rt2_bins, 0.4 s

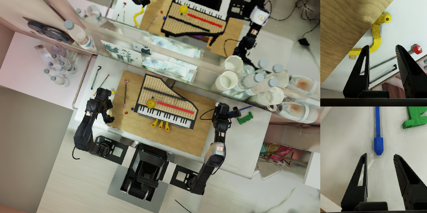R 506 -347 56, 40 -51 -76, -78 -62 0, 34. L 278 381 97, 2 12 -99, -67 74 8, 34. Camera 329 46 1296, 6 2 -100, 36 -93 0

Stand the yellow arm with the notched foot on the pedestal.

0 128 128 128 128 128 128 169 144 141 112 116 130 128 169
